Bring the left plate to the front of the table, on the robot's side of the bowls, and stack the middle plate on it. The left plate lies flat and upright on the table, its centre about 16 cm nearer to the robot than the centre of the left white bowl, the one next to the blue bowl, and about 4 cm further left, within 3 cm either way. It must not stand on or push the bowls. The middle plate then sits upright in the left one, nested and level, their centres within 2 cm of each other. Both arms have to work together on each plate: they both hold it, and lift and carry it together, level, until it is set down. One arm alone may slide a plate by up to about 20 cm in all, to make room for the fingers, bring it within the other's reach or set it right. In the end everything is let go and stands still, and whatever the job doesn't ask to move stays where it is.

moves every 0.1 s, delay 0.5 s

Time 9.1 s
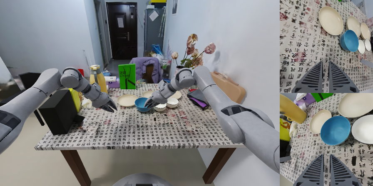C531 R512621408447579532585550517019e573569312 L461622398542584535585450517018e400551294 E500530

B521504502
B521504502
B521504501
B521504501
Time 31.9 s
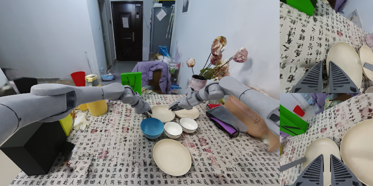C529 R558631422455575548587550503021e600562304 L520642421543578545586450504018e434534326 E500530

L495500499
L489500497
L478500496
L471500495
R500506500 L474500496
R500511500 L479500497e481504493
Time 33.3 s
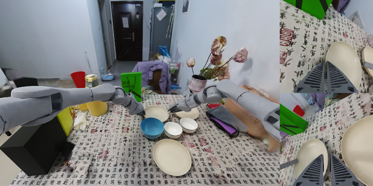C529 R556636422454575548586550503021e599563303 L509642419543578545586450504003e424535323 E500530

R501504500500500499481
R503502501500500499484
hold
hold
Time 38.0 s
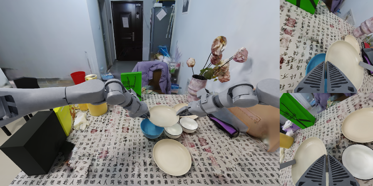C529 R558615386455574550586550503003e626557269 L513617383544578545587450502003e401530310 E500530

R503512475e492526481 L503498482
R502514473 L503500480500501500497
R502511473 L503501478
R503511468e490524474 L503501473e497496498
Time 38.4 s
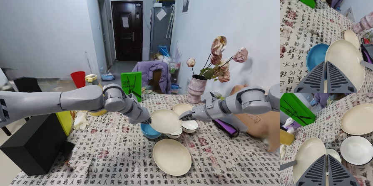C529 R559614377456574551587550503003e629555260 L515618373544578544587450502003e399530308 E500530

R503511464e488525470 L504501469e497496498
R503508462 L504497469501501499497
R504510459498501501497 L505499465
R503512460 L504502465
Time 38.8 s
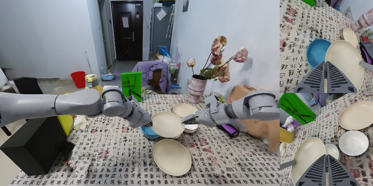C529 R561614369456574551587550502003e627559252 L516617367544578544587450501003e398530307 E500530

R503515461 L505506466e503505502
R504517461 L505509465499501500497e505507504
R503514468 L504505473
R502520478 L503511482
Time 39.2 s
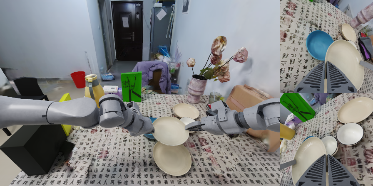C529 R562614359456574551587550502003e624566243 L517618356545578544587450500003e397530306 E500530

R502524485499501500498 L503518488
R501523488e492503483 L502519490e506507505
R500515492e499496488 L501512494e506499506
R500512496 L501507500
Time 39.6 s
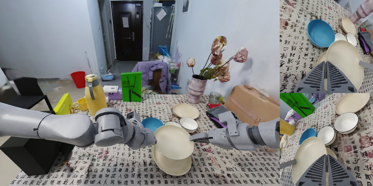C529 R563618343456574550586550501003e618572228 L518620341545578543587450500003e397534306 E500530

R500513499 L501507502
R500513499 L501508501
R500510499 L501507501
R500508500e502496497 L502505501e506495507
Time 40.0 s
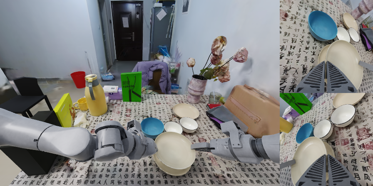C529 R564624338457575550587550500003e614575221 L519627336545578542587450500003e399538307 E500530

R500507500e504494497 L501505501e507492508
R500507499 L502501503
R500509498 L501503501
R500509498 L501504500
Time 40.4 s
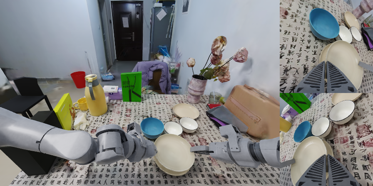C529 R564629337457575550586550500003e613575219 L519630336545579542587450500003e400538308 E500530

R500507498 L501503501
R500505499 Le505494505
R500504499 Le504494505
R500502499 L502497502
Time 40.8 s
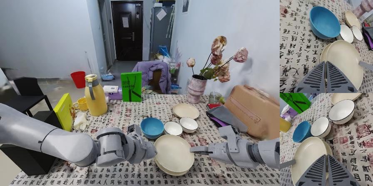C529 R564630338457575551586550500003e614574219 L519632336545578543587450500003e402537310 E500530

R500502499 L501498501
R500502500
hold
hold
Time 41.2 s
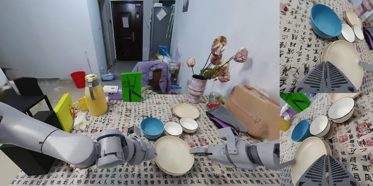C529 R564632337457575550586550500003e613574219 L519634336545579542587450500003e403537310 E500530

hold
hold
R500503501 L501502501
R500505503 L501505503
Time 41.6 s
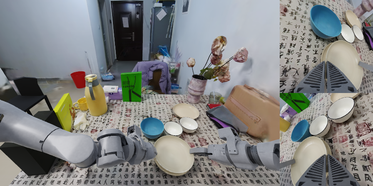C529 R564632337457575550586550500003e613574219 L519634336545578543587450500003e403536311 E500530

R499506504 L500507503
R499506504 L500508502
R500504503 L500507501e506495506
R500503502 L501505500e507493507
R500500502501500500514 L500500502501500500514
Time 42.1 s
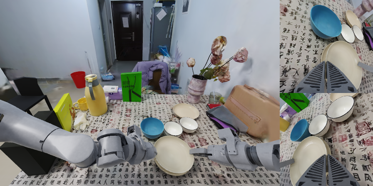C529 R564633337457575550586550499003e613574219 L519634337545578543587450500003e403536311 E500530

R500498501500500500506 L500499502501500500506
R501496501500500500509 L499497501500500500509
R503494501 L497496500e501489503
R505491501501500500512 L495493499500501501511e500486502
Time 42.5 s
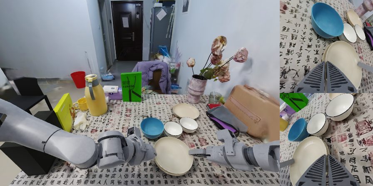C529 R564636338457575550587550499003e613575219 L519637337545578542586450500003e404536312 E500530

R506490500500500499510 L495489502501501500510
R507487499499500500505e509490501 L492487500500500500506
R511485499 L488487498
R512479498500500499513 L488478498500500501513e489477492
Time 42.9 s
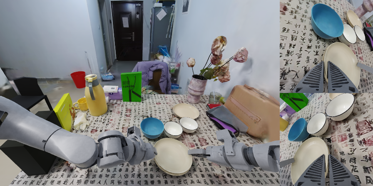C529 R564636338457575550586550500011e613575219 L518637338546578543586450500011e405534312 E500530

R511472498500500499513 L487472499500500501513e488472491
R508473498499500499513 L491469502500500501513
R506477497499500499507e513482503 L493473502500500501508
R504488498 L496485500500500501505
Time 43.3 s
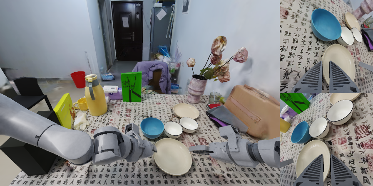C529 R566630339456575550586551500021e615573220 L517631338546577543586449499021e402529311 E500530

R502499498 L497496499
L497502498
L497502498
L498503498
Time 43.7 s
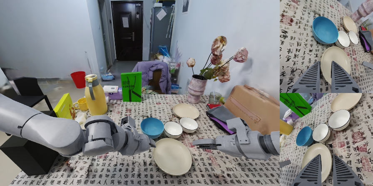C529 R569619339457574551586551500037e619568221 L513621338546578543586449500037e398520308 E500530

L499502498
hold
hold
hold
